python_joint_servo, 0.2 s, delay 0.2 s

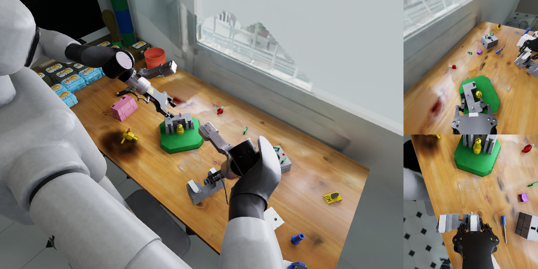R joints 91 83 -109 -117 36 33 49, 326 -251 93, 9 39 -92, 97 -24 -1, 33. L joints -71 53 85 -121 -94 48 30, 408 58 132, 44 -41 -80, -76 -65 -9, 49. Camera 49 -447 735, 45 43 -78, 69 -73 0
right.servo_j([1.591, 1.449, -1.899, -2.034, 0.630, 0.579, 0.860])
right.gripper.move(0.033)
left.servo_j([-1.242, 0.931, 1.483, -2.119, -1.633, 0.841, 0.517])
left.gripper.move(0.049)

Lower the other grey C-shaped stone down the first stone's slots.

right.servo_j([1.594, 1.450, -1.896, -2.036, 0.630, 0.579, 0.863])
right.gripper.move(0.000)
left.servo_j([-1.283, 1.092, 1.558, -2.210, -1.192, 0.728, 0.078])
